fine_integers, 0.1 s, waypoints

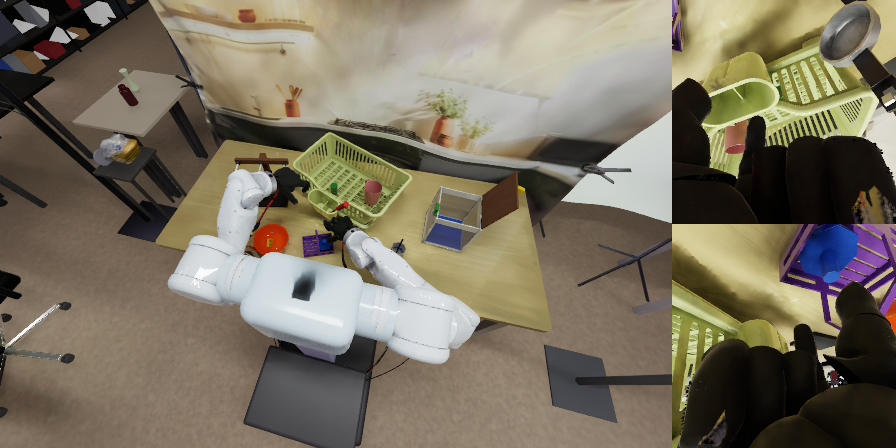R 360 58 99, -17 65 -74, -96 -28 -3, 33, tips 9 -117 209, 8 -169 193, -4 -126 111, 10 -126 101, 20 -115 89. L 426 196 229, -10 -41 -91, 97 -25 1, 45, tips 0 129 201, 10 180 193, -1 135 104, 16 126 89, 28 121 85. Camera -138 -92 1042, 50 12 -86, 24 -97 0
35990,5768,9932,-20676,15284,7698,3341,926,-11686,20914,759,-16925,19275,-437,-12567,11067,978,-12622,10127,1986,-11546,8909,42638,19574,22941,22394,17288,-4911,4473,43,12886,20093,1022,18043,19311,-127,13464,10412,1591,12612,8863,2846,12143,8491

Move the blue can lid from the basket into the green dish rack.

35931,6043,9027,-20705,15189,7607,3204,843,-11608,20942,707,-17013,19318,-445,-12571,11061,977,-12622,10126,1987,-11545,8909,42644,19528,22945,22440,17198,-4888,4466,17,12840,20103,1001,18078,19325,-128,13464,10412,1590,12613,8862,2845,12144,8490
